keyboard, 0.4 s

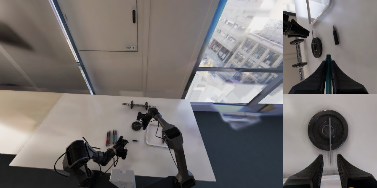R 23 903 507, -32 95 3, 20 4 98, 26. L -116 883 342, 49 55 68, -21 83 -52, 9. Camera 952, 1 71 71, 100 -1 0

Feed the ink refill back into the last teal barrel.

R> f16 s1 x1 L> x9
